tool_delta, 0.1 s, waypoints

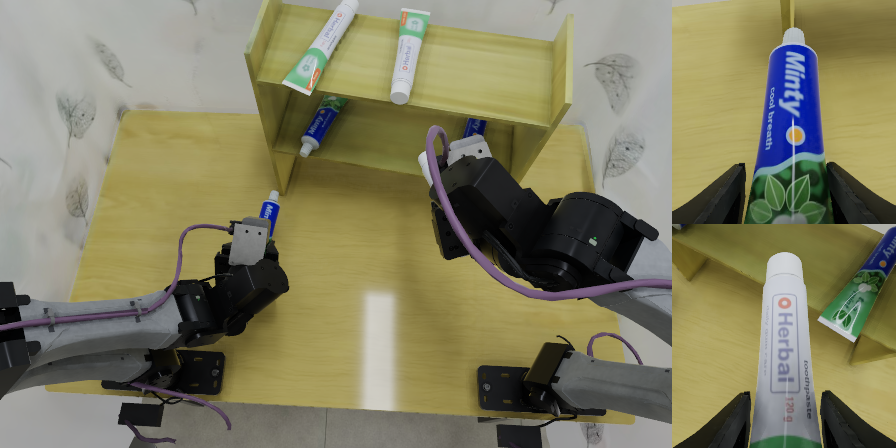R 146 594 292, -15 77 62, 96 -4 29, 36. L -149 804 324, 10 55 83, 99 4 -15, 41. Camera 893, -2 91 41, 100 2 0

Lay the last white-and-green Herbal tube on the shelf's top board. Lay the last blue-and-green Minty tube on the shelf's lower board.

R520522457510503495494 L527531475494506497494
